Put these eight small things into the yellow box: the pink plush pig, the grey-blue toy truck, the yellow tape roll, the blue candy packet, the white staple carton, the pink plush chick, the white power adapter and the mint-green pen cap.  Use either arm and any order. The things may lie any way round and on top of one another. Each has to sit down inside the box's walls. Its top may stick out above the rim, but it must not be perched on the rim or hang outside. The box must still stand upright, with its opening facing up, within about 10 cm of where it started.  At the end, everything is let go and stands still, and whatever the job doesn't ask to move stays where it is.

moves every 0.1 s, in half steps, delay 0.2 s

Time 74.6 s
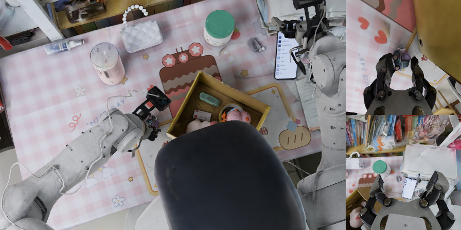C581 R579771361478556580597502526121e602773243 L480826292528594518572492431044e409741229

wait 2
L501482498
L501464498
L503424505
L504394508503498503490
L522366517506498506490
L540356521506500508490
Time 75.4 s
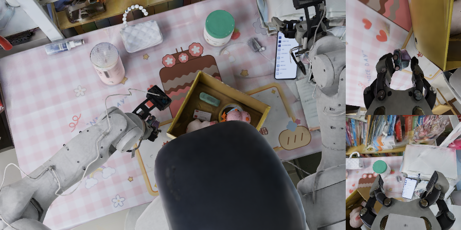C581 R579771361478556580597502526121e602773243 L480817292528595517572491431044e407738230

L573378535508500507490e541476571
L595408544508500507490e566480590
L621460550506500508490
L631498558505500510490
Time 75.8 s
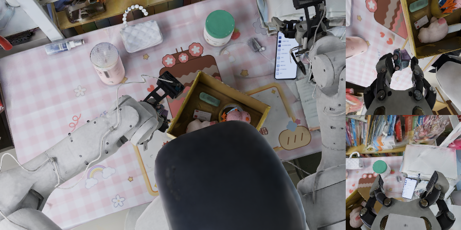C581 R579771361478556580597502526121e602773243 L490793296522595520573498432044e412733239

L633540552503500511490
L624562551503498511490e642500561
L591586537501498509490e615510534
L559600527501498509490
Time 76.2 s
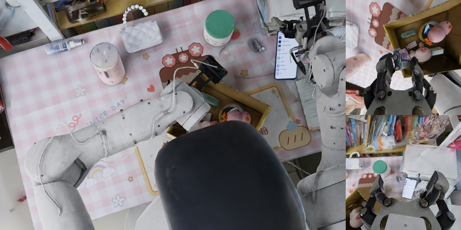C581 R579771361478556580597502526121e602773243 L516795307516596524574505432044e434733256

L524598512500498506490
L511584499
L501560498
L501542496
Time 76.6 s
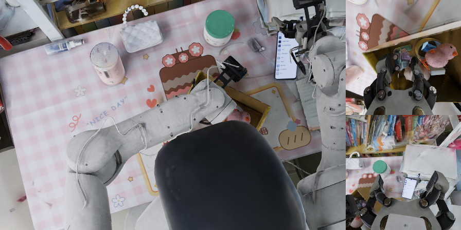C581 R579771361478556580597502526121e602773243 L527812312511596525574509433044e452737259

L501520498
L498508499
hold
hold
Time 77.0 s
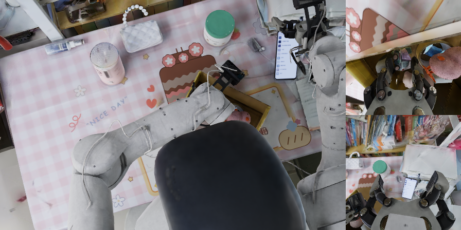C581 R579771361478556580597502526121e602773243 L527820311511596525574509433044e454740257

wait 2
L500498500500500500515
L500498500500500500515
L500486500500500500513
L500472500
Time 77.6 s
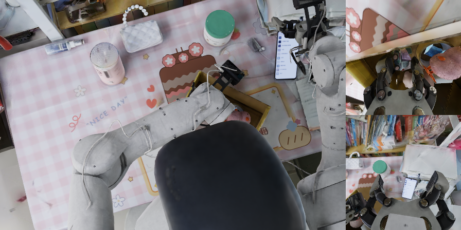C581 R579771361478556580597502526121e602773243 L526820311511596525574509433050e454740257

L501440503
L499416502
L501390504
L501380504
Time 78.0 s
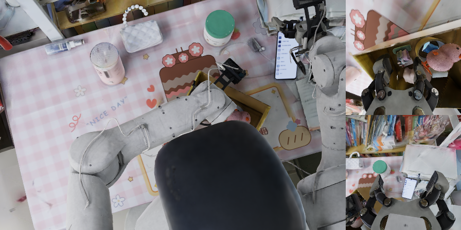C581 R579771361478556580597502526121e602773243 L527812311510596524574509433058e452737259

L500392506
L501410504
L499440502e490446518
L499458502e493446517
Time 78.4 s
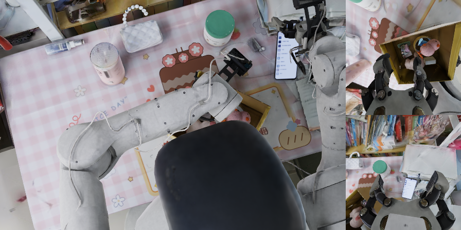C581 R579771361478556580597502526121e602773243 L527791311511596524574509433058e449728263

L492480506
L494492505
hold
hold
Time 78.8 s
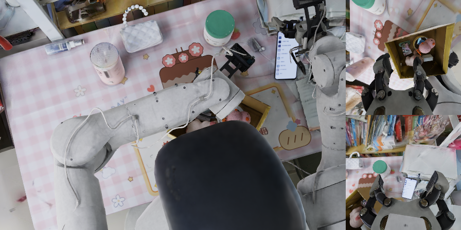C581 R579771361478556580597502526121e602773243 L527784311511596525574509433058e448721265

hold
hold
hold
hold
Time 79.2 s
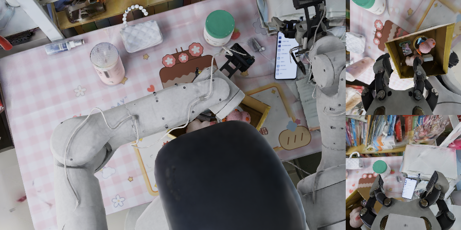C581 R579771361478556580597502526121e602773243 L527784311511596525574509433058e448720265

hold
hold
hold
hold
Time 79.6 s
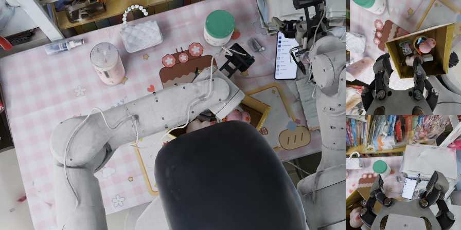C581 R579771361478556580597502526121e602773243 L527784311511596525574509433058e448720265

hold
hold
